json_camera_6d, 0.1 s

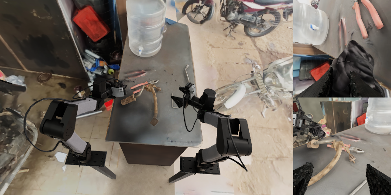R 176 -26 929, -77 -43 48, 64 -60 48, 83. L -183 -78 1001, 40 -42 82, 7 90 43, 23. Camera 922, 2 -53 -85
{"right": {"position": [0.176, -0.026, 0.929], "rotation": [-0.081, -0.676, -0.733, 0.637, -0.601, 0.484], "gripper": 0.083}, "left": {"position": [-0.183, -0.078, 1.001], "rotation": [0.914, 0.112, -0.391, 0.072, 0.901, 0.428], "gripper": 0.023}}

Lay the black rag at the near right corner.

{"right": {"position": [0.169, -0.028, 0.901], "rotation": [-0.064, -0.602, -0.796, 0.594, -0.664, 0.454], "gripper": 0.084}, "left": {"position": [-0.165, -0.097, 0.968], "rotation": [0.869, 0.195, -0.455, 0.061, 0.869, 0.490], "gripper": 0.000}}
